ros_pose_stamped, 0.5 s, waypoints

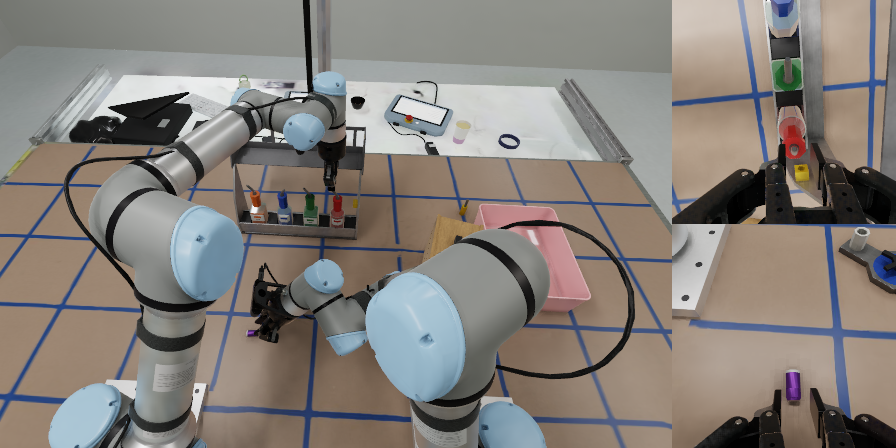R 258 141 47, -5 57 -82, 100 8 0, 28. L 624 -33 220, -1 -1 -100, 99 -10 0, 26. Camera -110 -63 949, 63 1 -78, 4 -100 1
right_pose: {position: {x: 0.2581, y: 0.1406, z: 0.0468}, orientation: {x: -0.648, y: -0.700, z: -0.203, w: 0.221}}
right_gripper: {position: 0.0285}
left_pose: {position: {x: 0.6242, y: -0.0334, z: 0.2204}, orientation: {x: 0.742, y: 0.670, z: -0.006, w: 0.002}}
left_gripper: {position: 0.0255}

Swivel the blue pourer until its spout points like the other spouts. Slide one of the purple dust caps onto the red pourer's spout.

right_pose: {position: {x: 0.2581, y: 0.1406, z: 0.0467}, orientation: {x: -0.648, y: -0.700, z: -0.204, w: 0.222}}
right_gripper: {position: 0.0283}
left_pose: {position: {x: 0.6294, y: 0.0645, z: 0.2233}, orientation: {x: 0.876, y: 0.481, z: -0.002, w: 0.001}}
left_gripper: {position: 0.0257}
